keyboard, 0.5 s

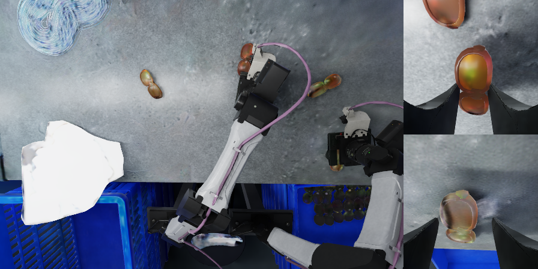R 395 745 -186, 0 100 1, 99 -1 14, 67. L 93 724 -8, 5 97 26, 99 -1 -16, 34. Camera 761, -7 98 -17, 100 7 0

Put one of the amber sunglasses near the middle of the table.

R> x5 L> f1 x34
